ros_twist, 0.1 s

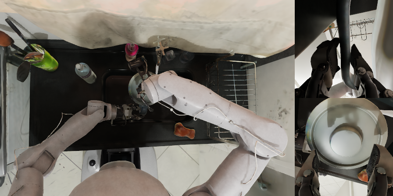R 423 -111 325, 16 7 -98, 42 -91 0, 81. L 306 -114 152, -3 -96 -26, 98 -8 19, 16. Camera 306 -8 1079, 8 -14 -99, -1 -99 14

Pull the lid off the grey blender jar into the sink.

right_twist: {linear: {x: -0.004, y: 0.000, z: -0.015}, angular: {x: 0.00, y: 0.00, z: 0.00}}
right_gripper: {position: 0.081}
left_twist: {linear: {x: 0.000, y: 0.000, z: -0.022}, angular: {x: 0.00, y: 0.00, z: 0.00}}
left_gripper: {position: 0.000}
